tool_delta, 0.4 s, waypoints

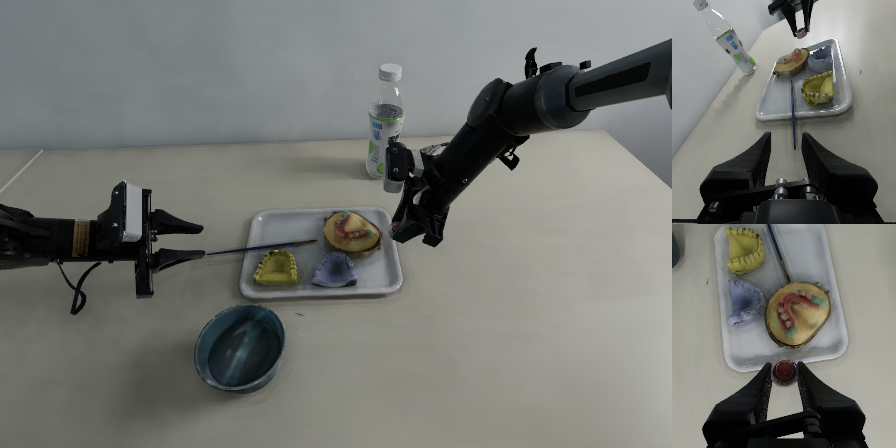R 97 401 391, -44 90 5, 10 0 100, 30. L -233 403 367, 79 47 39, 19 42 -89, 38. Camera 464, -1 71 71, 100 2 0

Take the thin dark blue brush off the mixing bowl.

R500500500500500500489 L504499499501502501501
